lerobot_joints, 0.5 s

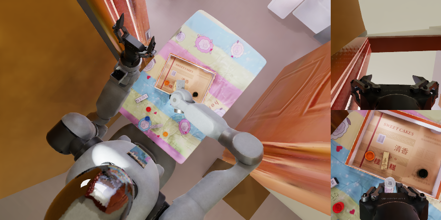R joints 13 81 -89 91 133 -28 48, 408 66 71, 17 13 -98, 60 -80 0, 28. L joints 69 -84 -38 -127 -1 -36 1, 376 234 747, 30 -7 95, 8 -99 -10, 102. Camera 200 -11 1329, 8 6 -99, 65 -76 1
{"right_j1.pos": 13.1, "right_j2.pos": 80.5, "right_j3.pos": -88.9, "right_j4.pos": 90.8, "right_j5.pos": 133.2, "right_j6.pos": -27.8, "right_j7.pos": 47.5, "right_grip.pos": 27, "left_j1.pos": 69.4, "left_j2.pos": -84.3, "left_j3.pos": -38.2, "left_j4.pos": -127.5, "left_j5.pos": -1.0, "left_j6.pos": -35.6, "left_j7.pos": 1.4, "left_grip.pos": 100}

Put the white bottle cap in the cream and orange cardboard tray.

{"right_j1.pos": 8.1, "right_j2.pos": 82.0, "right_j3.pos": -89.3, "right_j4.pos": 80.7, "right_j5.pos": 130.4, "right_j6.pos": -24.3, "right_j7.pos": 44.1, "right_grip.pos": 0, "left_j1.pos": 69.4, "left_j2.pos": -84.3, "left_j3.pos": -38.2, "left_j4.pos": -127.5, "left_j5.pos": -1.0, "left_j6.pos": -35.6, "left_j7.pos": 1.4, "left_grip.pos": 100}
